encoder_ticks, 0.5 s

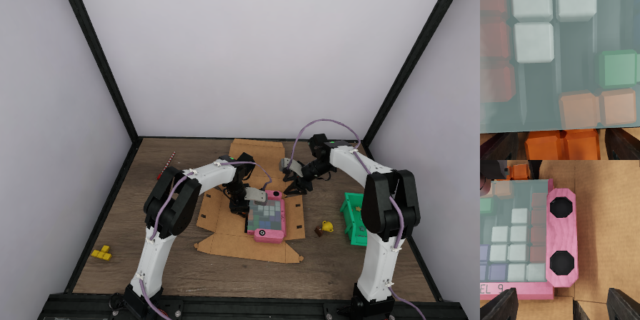R joints 10 116 92 -55 -37 -72, 395 -127 101, 3 62 -78, 100 -7 -2, 55. L joints -35 125 95 -53 16 59, 342 24 23, -6 -28 -96, -100 7 4, 54. Camera -130 48 804, 68 0 -73, 2 -100 1
2166,3366,3092,1419,1623,1224,55,1655,3473,3129,1445,2225,2723,54

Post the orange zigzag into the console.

2166,3366,3092,1419,1623,1224,56,1697,3433,3061,1459,2202,2755,48
